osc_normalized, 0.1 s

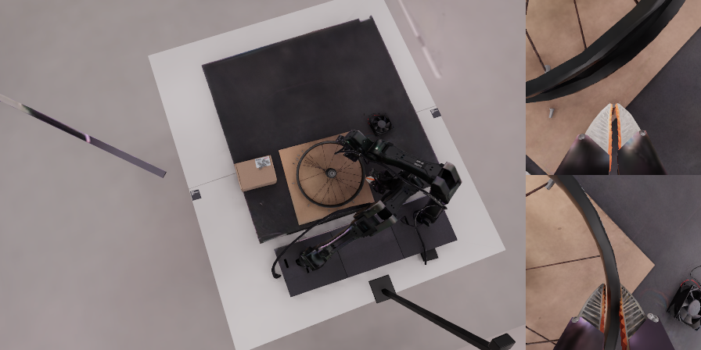R 412 -66 105, 40 1 -92, 60 -75 26, 14. L 240 -126 42, 45 32 -84, 62 -78 4, 5. Camera 196 416 1303, 18 -6 -98, -33 -94 0

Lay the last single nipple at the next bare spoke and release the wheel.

[0.000, 0.000, 0.000, 0.000, 0.000, 0.000, 0.79, 0.000, 0.008, -0.013, 0.011, 0.001, 0.002, 1.00]
